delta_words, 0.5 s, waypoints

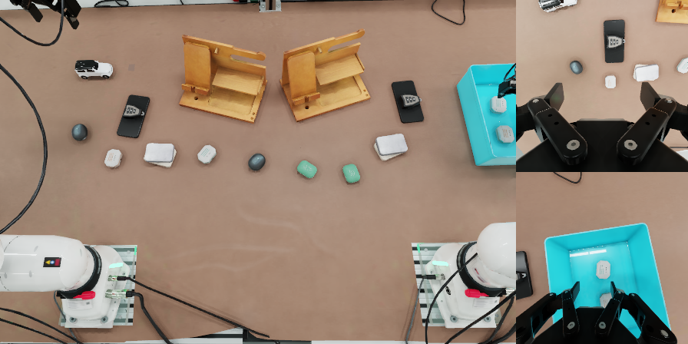R 759 933 555, 3 98 21, 99 0 -16, 68. L -487 626 585, -6 100 -4, 97 5 -22, 88. Camera 1045, -3 95 32, 100 3 0

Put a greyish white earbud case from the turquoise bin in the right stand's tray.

R right 25 down 56 tipaway 1 close 1
